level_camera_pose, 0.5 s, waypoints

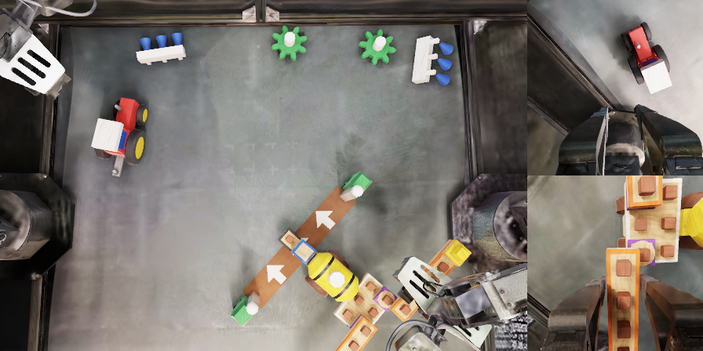R 245 744 -119, -15 97 -18, -73 1 68, 31. L -330 623 221, 1 100 0, 82 -1 -57, 27. Camera 861, 0 99 12, 100 1 0
R561686220485597482427501568031 L418656305501600500582499443027

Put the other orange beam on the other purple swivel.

R556686222484597481426501567000 L418656305501600500582499443028
